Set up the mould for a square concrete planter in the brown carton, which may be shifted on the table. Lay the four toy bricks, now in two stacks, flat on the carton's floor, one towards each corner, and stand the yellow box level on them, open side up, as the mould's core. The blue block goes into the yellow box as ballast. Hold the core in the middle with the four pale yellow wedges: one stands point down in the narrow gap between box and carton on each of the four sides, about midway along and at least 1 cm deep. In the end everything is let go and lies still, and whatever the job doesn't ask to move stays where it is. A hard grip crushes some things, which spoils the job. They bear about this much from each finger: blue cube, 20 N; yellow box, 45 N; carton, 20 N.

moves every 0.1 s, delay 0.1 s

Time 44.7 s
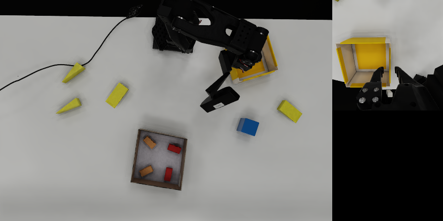C589 R540670279500600500404500473020

hold
R500507502500498500500
R500514502500497501500
R500513502501498502500
R501510502501498502500
R501505501500498500480
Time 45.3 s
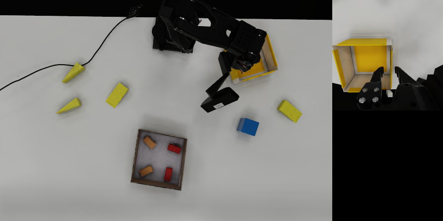C589 R541673279500600500404500472020

R500502501500499500480
R500500501500500500490
hold
hold
hold
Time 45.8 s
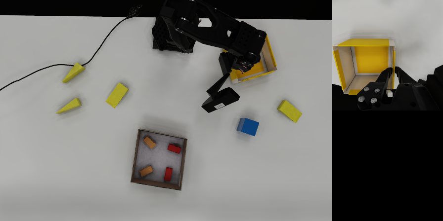C589 R541674279500600500404500471005

R500489497499503499496
R501477493499507498496
R497468474496525492496
R495462457492542486496
R484465450491550486496
R477471450490551486496
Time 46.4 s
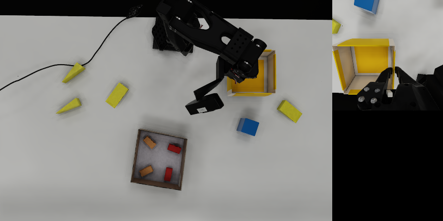C589 R538664269506600496401507509005

R469478452491552489496
R464481454493551492496
R457486457495552493496
R452491459497552494496
R447495464498551495496
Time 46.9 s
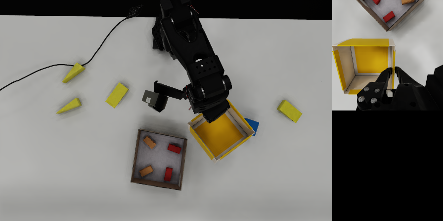C589 R520655245508597476450525583005

R444498469498549495496
R455501480499537496496
R467503488500525498496
R484501494500512499496
R493497497499504500496
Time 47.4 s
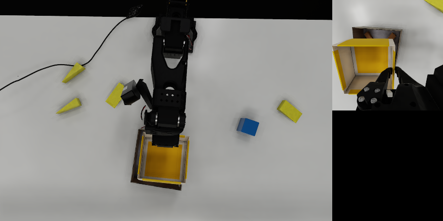C589 R499656234499597476511524596005

R498496499
R499496499
R499497498
R499497499
R499497499
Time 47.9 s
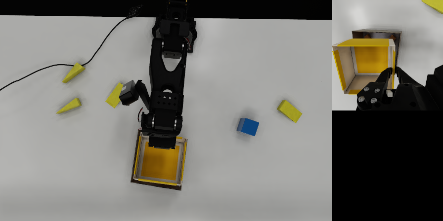C589 R498656234498597476513524596005

hold
hold
hold
hold
R499509498504501499496
R498517497508501499496
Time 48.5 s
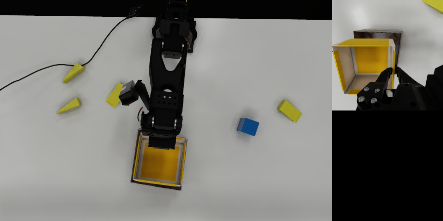C589 R498656234498597476513524596005

R499528495512500499496
R500533493512500498496
R500528495510500499496
R500518496506500499496
R500508498
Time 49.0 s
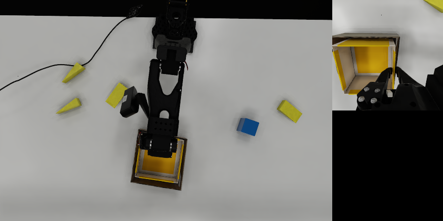C589 R498670232501600497515503599005

R500502498
hold
hold
hold
hold
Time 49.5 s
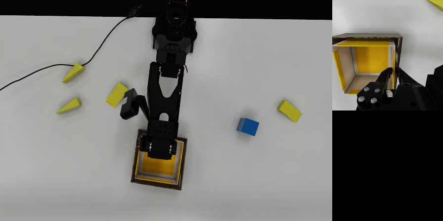C589 R498670232501600497515503599005

R500500500500499500514
R500500501500499500511
R501491502496500500508
R501483505494500501500
R525479501491501500500
